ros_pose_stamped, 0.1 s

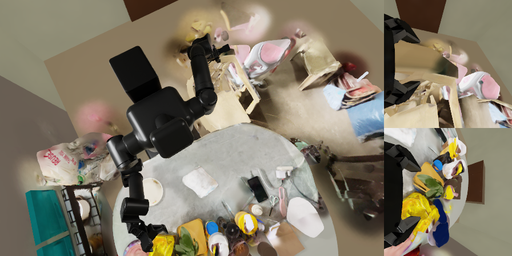R 462 -324 250, 77 24 -59, 29 -96 -1, 107. L -450 642 90, -37 57 -74, 88 -5 -48, 94. Camera 269 -19 1409, -22 13 -97, 52 86 0
right_pose: {position: {x: 0.4621, y: -0.3238, z: 0.2496}, orientation: {x: -0.882, y: -0.127, z: -0.449, w: 0.071}}
right_gripper: {position: 0.1066}
left_pose: {position: {x: -0.4498, y: 0.6418, z: 0.0901}, orientation: {x: -0.723, y: -0.588, z: -0.039, w: 0.361}}
left_gripper: {position: 0.0936}

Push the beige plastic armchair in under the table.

left_pose: {position: {x: -0.4037, y: 0.6481, z: 0.0860}, orientation: {x: -0.732, y: -0.581, z: -0.048, w: 0.352}}
left_gripper: {position: 0.0923}
